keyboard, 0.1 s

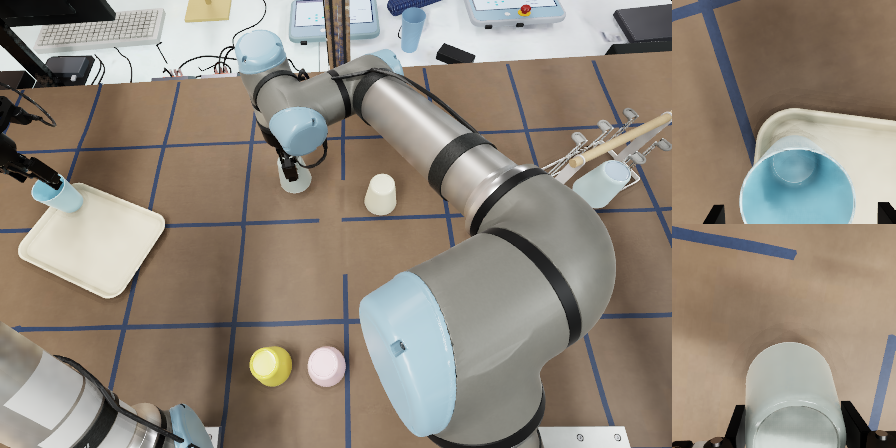R -139 704 472, 0 100 0, 19 0 -98, 62. L -710 692 435, 0 100 0, 97 0 -24, 87. Camera 795, -5 91 42, 100 5 0

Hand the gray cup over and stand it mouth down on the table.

R> f4 x41 L> f4
